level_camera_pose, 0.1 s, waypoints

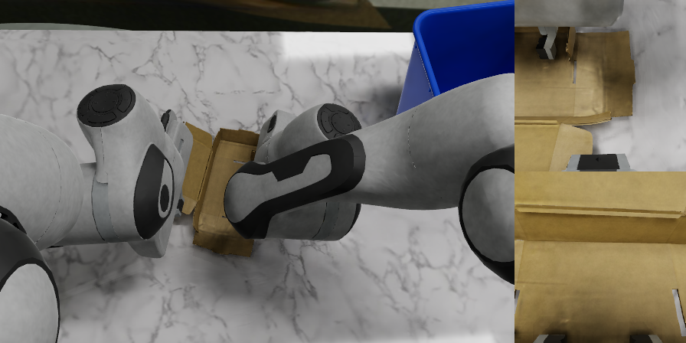R -13 943 422, -43 90 8, 19 0 98, 36. L -125 869 360, 17 99 -3, -17 0 -98, 0. Camera 958, 0 90 43, 100 0 0
R497736356457590508519500598036 L469717340517599497483500402000

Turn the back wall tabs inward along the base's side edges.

R497737355457590508518500598036 L470730339512599497483499402000
